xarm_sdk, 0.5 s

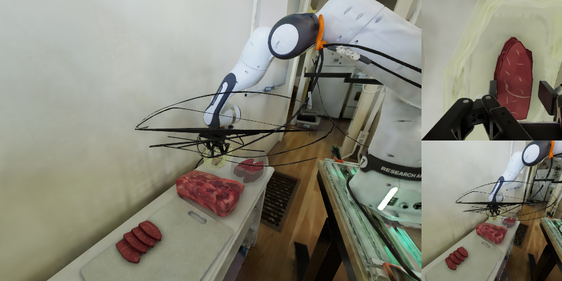R 594 -257 38, 0 0 -100, 100 -9 0, 53. Camera 322 562 523, 33 -85 -41, -93 -36 1
arm.set_servo_cartesian([593.8, -256.6, 38.3, 179.8, 0.1, 84.9])
arm.set_gripper_position(510)

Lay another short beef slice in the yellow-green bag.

arm.set_servo_cartesian([598.7, -195.7, 148.4, 179.2, -0.6, 89.8])
arm.set_gripper_position(847)
